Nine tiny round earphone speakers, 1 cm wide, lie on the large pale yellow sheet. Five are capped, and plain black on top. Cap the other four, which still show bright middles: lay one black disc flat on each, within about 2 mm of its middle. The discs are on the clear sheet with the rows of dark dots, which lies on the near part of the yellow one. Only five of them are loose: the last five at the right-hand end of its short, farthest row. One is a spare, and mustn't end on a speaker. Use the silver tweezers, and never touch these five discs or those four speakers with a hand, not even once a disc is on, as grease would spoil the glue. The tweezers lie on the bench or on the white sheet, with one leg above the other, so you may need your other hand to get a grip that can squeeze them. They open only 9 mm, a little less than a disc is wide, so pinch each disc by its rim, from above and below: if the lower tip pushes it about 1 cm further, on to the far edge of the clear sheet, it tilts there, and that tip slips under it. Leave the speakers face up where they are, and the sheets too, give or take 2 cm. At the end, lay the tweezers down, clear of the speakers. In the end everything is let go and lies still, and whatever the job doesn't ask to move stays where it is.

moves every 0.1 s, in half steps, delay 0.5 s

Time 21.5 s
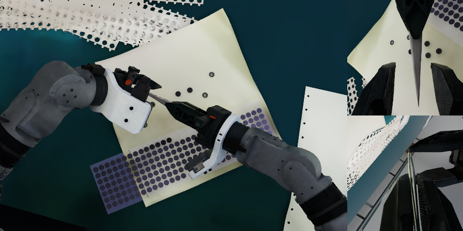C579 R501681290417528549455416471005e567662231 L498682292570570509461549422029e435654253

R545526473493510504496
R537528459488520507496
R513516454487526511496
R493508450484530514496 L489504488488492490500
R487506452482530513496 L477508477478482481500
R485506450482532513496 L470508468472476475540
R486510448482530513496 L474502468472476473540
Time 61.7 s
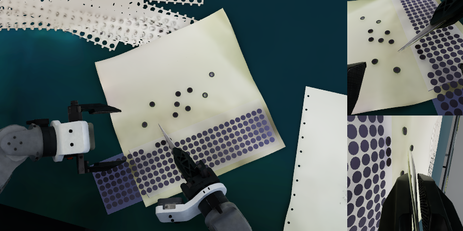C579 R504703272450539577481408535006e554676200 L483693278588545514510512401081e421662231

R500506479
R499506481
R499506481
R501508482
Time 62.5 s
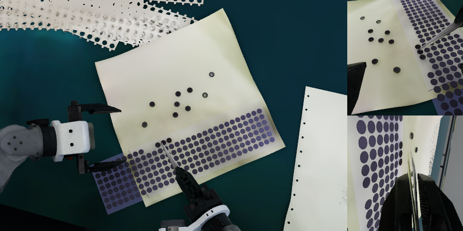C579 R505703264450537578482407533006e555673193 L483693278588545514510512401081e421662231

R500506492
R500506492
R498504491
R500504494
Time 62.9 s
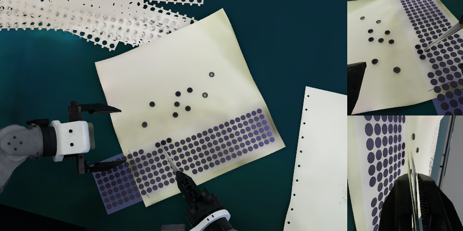C579 R506704263450537578482407532006e555672192 L483693278588545514510512401081e421662231

R499502496
hold
hold
hold
hold
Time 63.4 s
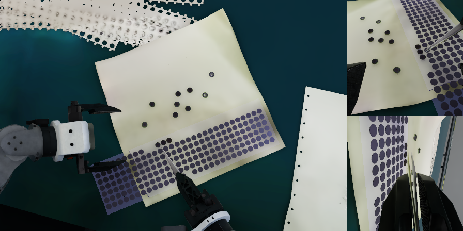C579 R506704262450538578481407533006e556672191 L483693278588545514510512401081e421662231

R499502496
R498502493
R499504496
hold
R500506500
R499506502
R497504503
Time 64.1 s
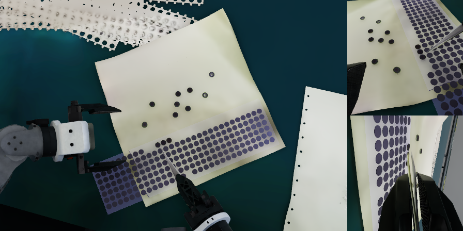C579 R506705261450538578481408533006e556671191 L483693278588545514510512401081e421662231

R495502505
R496500507
R496502507
R496502505
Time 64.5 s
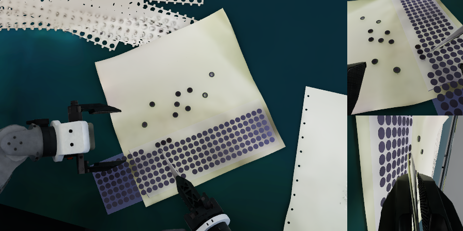C579 R506705261450538578481408533006e555671191 L483693278588545514510512401081e421662231

R497502503
hold
hold
hold
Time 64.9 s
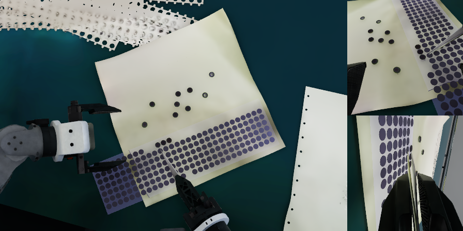C579 R505706261450538578481408533006e555672191 L483693278588545514510512401081e421662231

hold
R499500504
R498500508
R495500509
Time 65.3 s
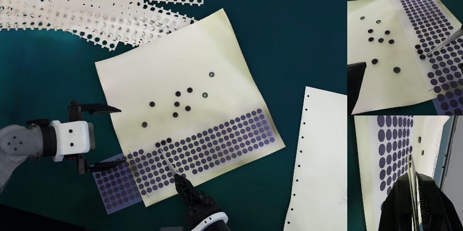C579 R505706262450538578481408533006e555672191 L483693278588545514510512401081e421662231

R495500509
R496500505
hold
hold
hold
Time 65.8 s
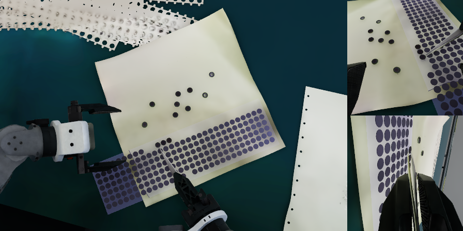C579 R505706263450538578481408533006e554673192 L483693278588545514510512401081e421662231

hold
hold
R499502502
R497502503
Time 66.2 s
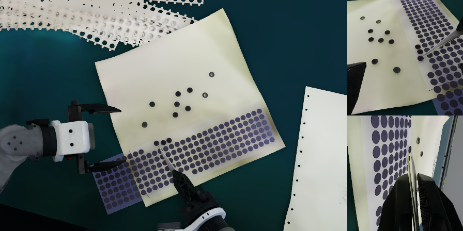C579 R504706263450538578481408533006e554673193 L483693278588545514510512401081e421662231

R496502505
R496502505
hold
hold
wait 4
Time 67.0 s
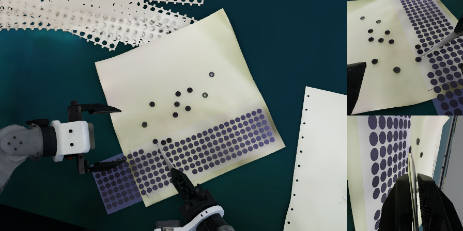C579 R503706264450538578481407533006e554674193 L483693278588545514510512401081e421662231

hold
R498500501
hold
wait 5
R500500500500500500494
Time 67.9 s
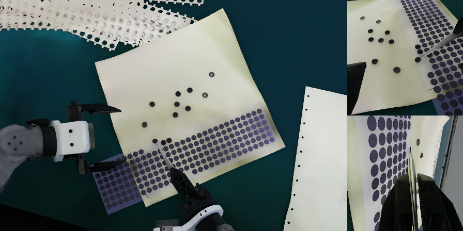C579 R503706265450538578481408533006e553674194 L483693278588545514510512401081e421662231

R500500500500500500494
hold
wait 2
R500494500
R500488500
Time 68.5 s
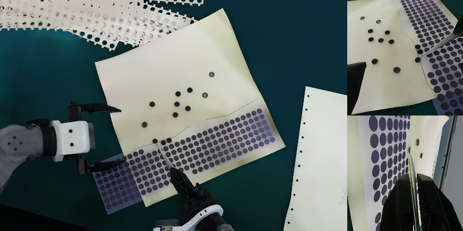C579 R503706265450538578481407533005e553674194 L483693278588545514510512401081e421662231

R500488500
R500490500
R502494501
R502496501
R500496500
R502496501
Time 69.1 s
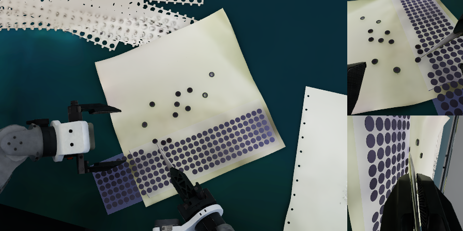C579 R503706265450539577481408534004e553674194 L483693278588545514510512401081e421662231

R502496501
R500496500
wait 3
R521494521
R545490540
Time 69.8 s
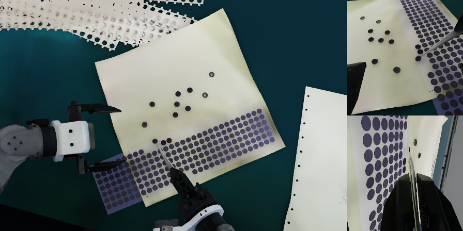C579 R503705264450538577481408533004e554674194 L483693278588545514510512401081e421662231

R546490542
R549492545
R556494551
R549496541
R547498540
R545498540
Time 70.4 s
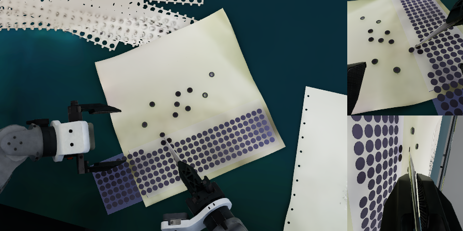C579 R507704268450538578480407532004e557673196 L483693278588545514510512401081e421662231

R541498537
R538500534
R535500531
R535498531
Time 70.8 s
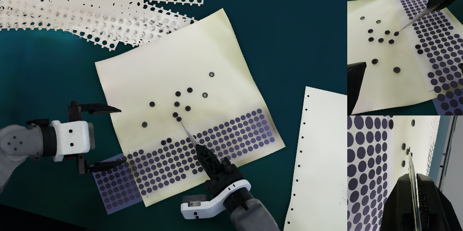C579 R515703275449538577480408533004e562671202 L483693278588545514510512401081e421662231

R528498525
R524496524
R523496521
R523496521
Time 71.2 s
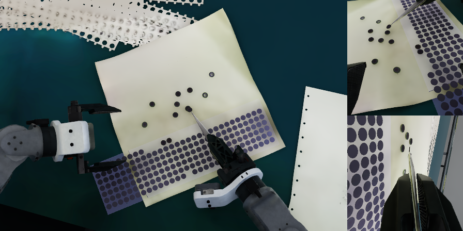C579 R520703280449538577481408533004e564670205 L483693278588545514510512401081e421662231

R524494519
R523494521
R523494521
R521494521
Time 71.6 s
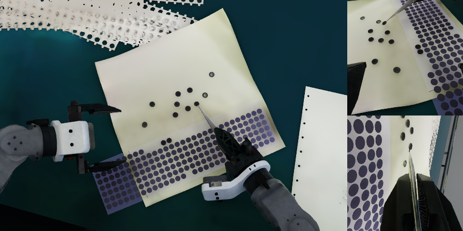C579 R523704283449539577481408534004e565669208 L483693278588545514510512401081e421662231

R518494516
R515492513
R513490512
R513490512
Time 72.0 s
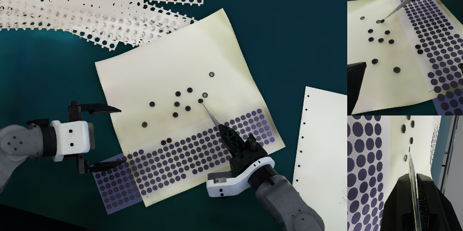C579 R525704284449539577481408534004e566669209 L483693278588545514510512401081e421662231

R511492512
R507494510
R507496506
R503498503
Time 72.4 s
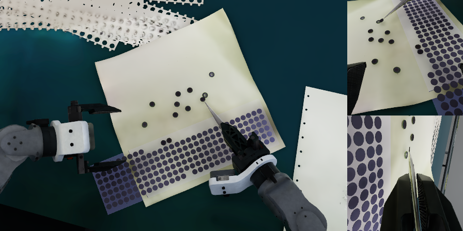C579 R526704285449539576481408534004e566669210 L483693278588545514510512401081e421662231

hold
hold
hold
R499506502
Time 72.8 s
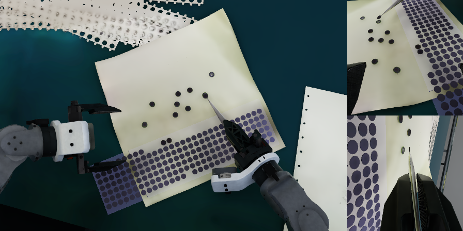C579 R527703286450538578481408533004e566668210 L483693278588545514510512401081e421662231

R498510501
R496512501
R494512498
R494510498
R495508496
R495504496
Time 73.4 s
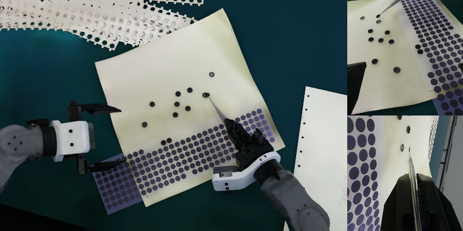C579 R528703287450538578481408533004e566668210 L483693278588545514510512401081e421662231

R497502497
R497502497
R496502499
R496502499
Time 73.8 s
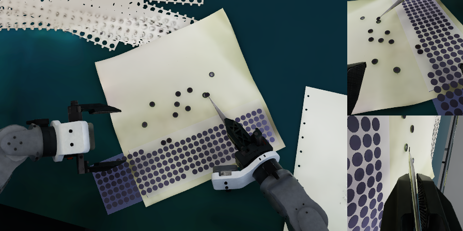C579 R528705287451538578481408534004e565669211 L483693278588545514510512401081e421662231

hold
hold
hold
hold
hold
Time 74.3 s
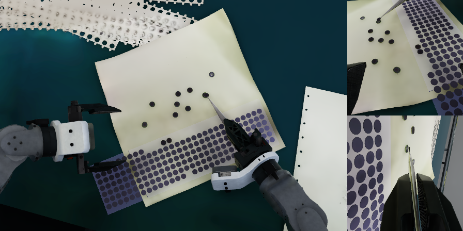C579 R527705287450538578481408533004e565669211 L483693278588545514510512401082e421662231

hold
hold
hold
hold
hold
hold
hold
R502500501
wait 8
R500498500500500500514
R500498500
hold
R500500500500500500492
R500500500500500500491
R500500500500500500495
hold
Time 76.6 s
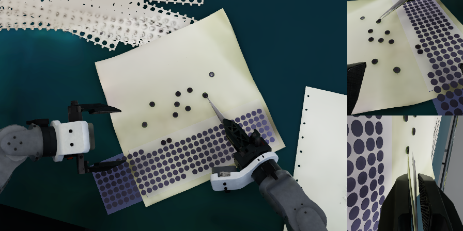C579 R527705287450538578481408533011e565669211 L483693278588545514510512401082e421662231

hold
hold
R501498498
R503498497
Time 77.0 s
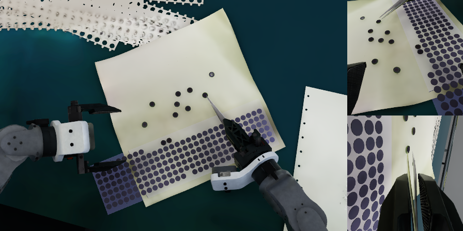C579 R527705287450538578481408533007e565669211 L483693278588545514510512401082e421662231

R504496495
R504496493
R505490491
R505488491
R484488470
R460488451
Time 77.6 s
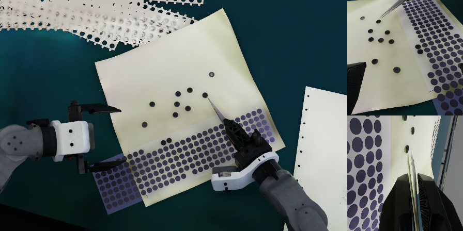C579 R528705287450538578480408533006e566669211 L483693278588545514510512401082e421662231

R452488449
R446490449
R447498445
R454502451
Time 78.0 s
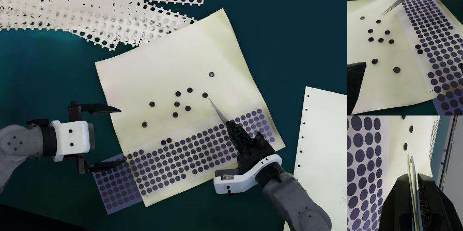C579 R528704285450539578480408533006e566668209 L483693278588545514510512401082e421662231

R458504459
R463508462
R465510463
R471508471
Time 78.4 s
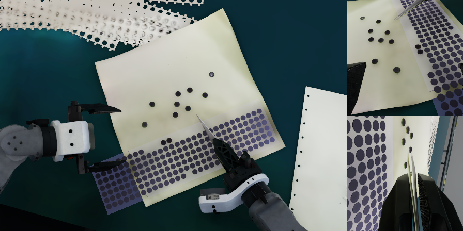C579 R521702276450538578481408534006e564668202 L483693278588545514510512401082e421662231

R474504476
R477504477
R479506477
R481506480
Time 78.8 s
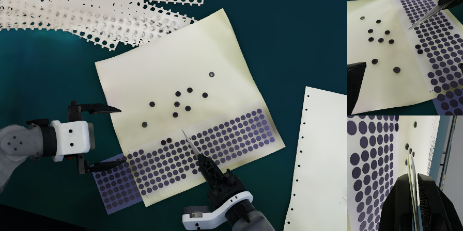C579 R515703269450538578481408533006e561670196 L483693278588545514510512401082e421662231

R480504482
R480506482
R480506482
R482504482
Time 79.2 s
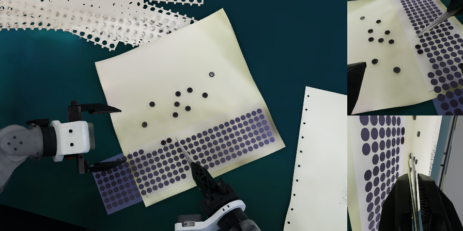C579 R512704266451538578480408533006e559670194 L483693278588545514510512401082e421662231

R487504486
R489502488
R489502488
R491502489
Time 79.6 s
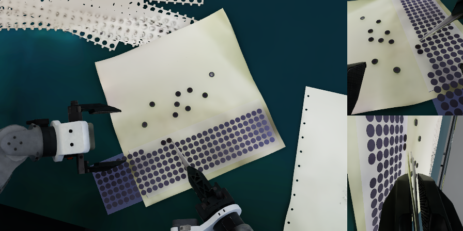C579 R510704265450538578480407532006e558670193 L483693278588545514510512401082e421662231

R490502491
R491500493
R495500496
R497500497
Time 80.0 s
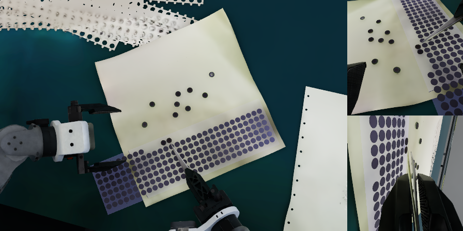C579 R510704264451538578480408532006e558670192 L483693278588545514510512401082e421662231

hold
hold
hold
hold
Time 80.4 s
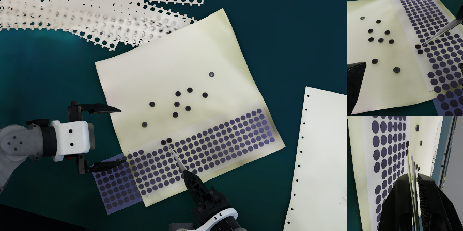C579 R509705263450538578481408533006e557670192 L483693278588545514510512401082e421662231

R497502495
R496504491
R498502491
R499504496
R500504500
R500506500
R500508500
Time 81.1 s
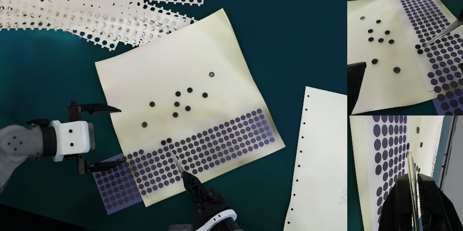C579 R508705262450538578481408533006e557670192 L483693278588545514510512401082e421662231

R499506504
R498506506
R498504506
R498504506
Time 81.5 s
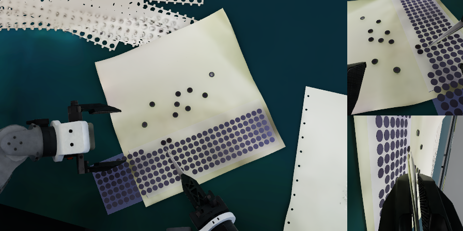C579 R508705261450538578481407533006e557670191 L483693278588545514510512401082e421662231

R499504504
R499504502
R500504500
R500504500
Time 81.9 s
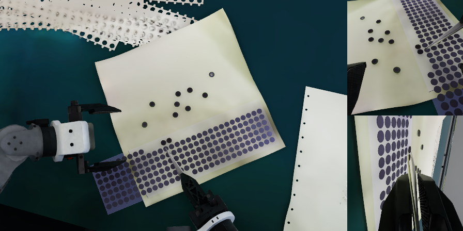C579 R508705262450538578481407533006e556671191 L483693278588545514510512401082e421662231

R500504500
hold
hold
hold
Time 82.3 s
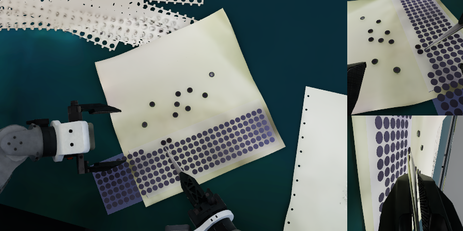C579 R507705262450538578481407533006e556671192 L483693278588545514510512401082e421662231

hold
R499502504
R498502508
R498502508
R498502508
R498502508
R498502508
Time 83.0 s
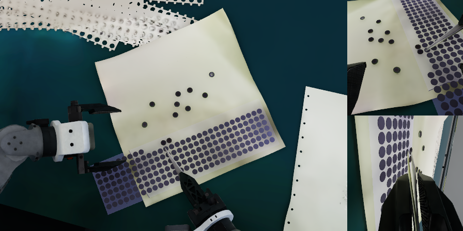C579 R507706262450538578481408533006e556671192 L483693278588545514510512401082e421662231

R499502504
hold
hold
hold
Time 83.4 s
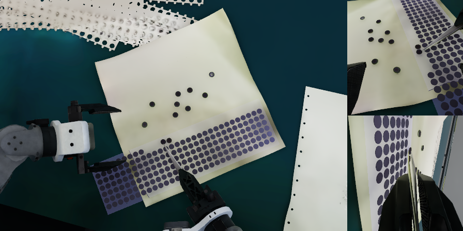C579 R507706264450538578480407532006e556672193 L483693278588545514510512401082e421662231

hold
hold
R499500504
R498500506
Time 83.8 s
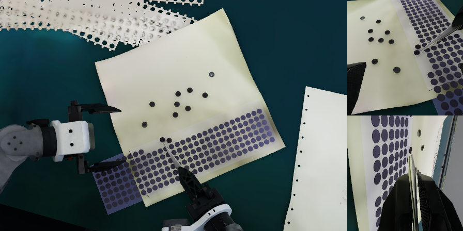C579 R507706265450538578480408532006e555673194 L483693278588545514510512401082e421662231

R499500504
hold
hold
hold
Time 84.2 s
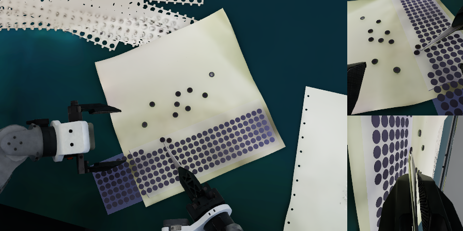C579 R507706265450538578481408533006e555673194 L483693278588545514510512401082e421662231

hold
hold
R499500502
R498500501
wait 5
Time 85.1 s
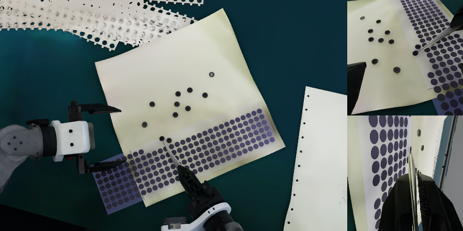C579 R506706266450538578481408533006e555673194 L483693278588545514510512401082e421662231

hold
R499498502
hold
hold
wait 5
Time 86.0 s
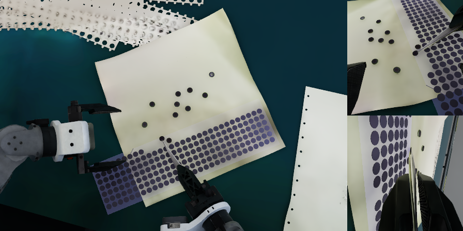C579 R506706266450538578481408533006e555674194 L483693278588545514510512401082e421662231

R499498502500500500494
R499500502500500500494
R500502500
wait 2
R500496500
R500490500
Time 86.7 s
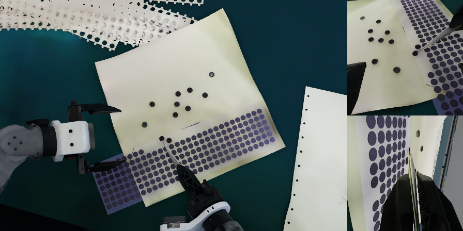C579 R506706266450538578481408533005e555674194 L483693278588545514510512401082e421662231

R500490500
R500492500
hold
hold
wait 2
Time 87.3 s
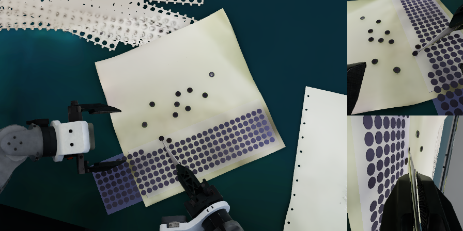C579 R506705266450538578481408533004e555674194 L483693278588545514510512401082e421662231

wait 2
R521494523
R539490546
R547488559
R551494562
R554496565
R550496558
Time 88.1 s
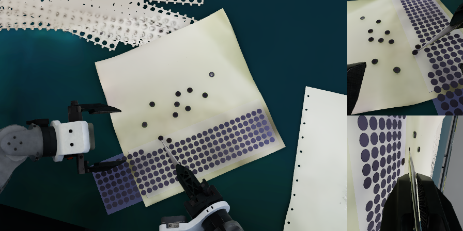C579 R506705266450538577481408533004e556673195 L483693278588545514510512401082e421662231

R552498559
R551498560
R545498553
R540498543
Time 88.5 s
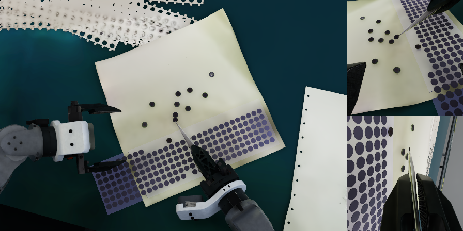C579 R513703276449538577480408532004e560672202 L483693278588545514510512401082e421662231

R536496540
R536494542
R530494534
R525494528
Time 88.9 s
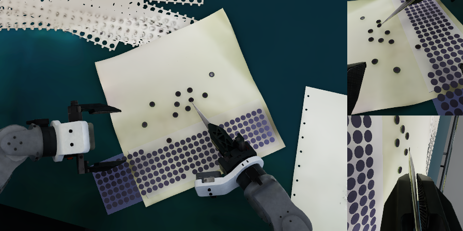C579 R521703285449539577480408533004e563671210 L483693278588545514510512401082e421662231

R524492526
R523490527
R522490525
R520490524
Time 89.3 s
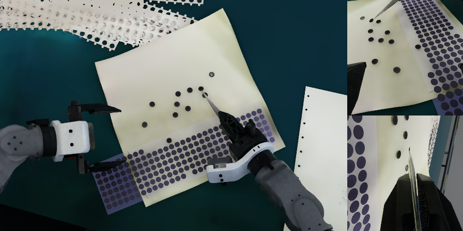C579 R525704290449540576480408534004e565670214 L483693278588545514510512401082e421662231

R519490522
R519490522
R517488520
R514488516
